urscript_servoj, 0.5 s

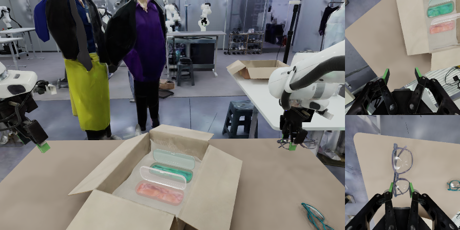R joints 16 19 -19 -102 6 121 82, 642 -429 80, 0 -1 -100, -100 -9 0, 49. L joints -17 -39 14 -146 2 123 25, 413 373 223, 23 -12 -97, -49 -87 0, 81. Camera -99 -18 565, 90 3 -44, 3 -100 -2
servoj([0.2771, 0.3312, -0.3375, -1.7765, 0.1005, 2.1147, 1.4281]) # right
rq_move(112) # right
servoj([-0.2933, -0.6809, 0.2361, -2.5494, 0.0399, 2.1493, 0.4296]) # left
rq_move(18) # left

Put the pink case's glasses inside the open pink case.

servoj([0.3553, 0.1731, -0.2789, -1.9516, -0.0114, 2.2014, 1.2308]) # right
rq_move(168) # right
rq_move(20) # left
